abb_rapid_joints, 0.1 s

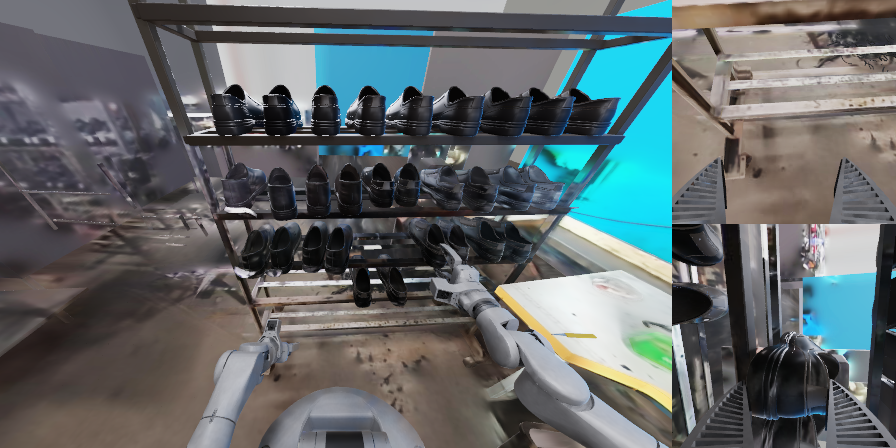R joints -85 -49 -2 -130 -48 -34 3, 557 -348 87, 98 -6 -20, 20 -2 98, 84. L joints 68 1 0 -103 0 54 0, 438 234 -281, 52 0 -86, -1 -100 -1, 119. Base. Camera 44 25 559, 84 0 -54, 0 -100 1
T_ROB_R: MoveAbsJ [-85.0,-49.2,-2.3,-129.9,-48.2,-34.1,3.4], vmax, fine, tool0;
T_ROB_R: g_MoveTo 84.3;
T_ROB_L: MoveAbsJ [67.8,0.7,0.0,-102.7,0.1,53.6,-0.4], vmax, fine, tool0;
T_ROB_L: g_MoveTo 118.6;
Set_base [0.0,0.0,0.0];

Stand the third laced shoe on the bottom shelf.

T_ROB_R: MoveAbsJ [-85.2,-49.2,-2.2,-130.0,-48.2,-34.2,3.5], vmax, fine, tool0;
T_ROB_R: g_MoveTo 43.6;
Set_base [-0.1,0.0,0.0];
